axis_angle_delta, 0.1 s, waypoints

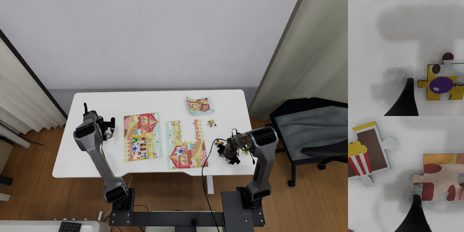R 215 -243 20, -3 0 -100, -73 -68 2, 57. L 377 486 21, 0 0 -100, -99 -12 0, 64. Camera -142 33 1144, 50 2 -87, -1 -100 -2

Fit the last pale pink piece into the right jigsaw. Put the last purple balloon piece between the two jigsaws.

right position: 0.4 0.0 -0.8; rotation: -0.12 -0.01 -0.99 0.6; gripper: 5.8
left position: 0.2 0.2 -0.8; rotation: 0.33 -0.51 0.80 0.3; gripper: 6.5
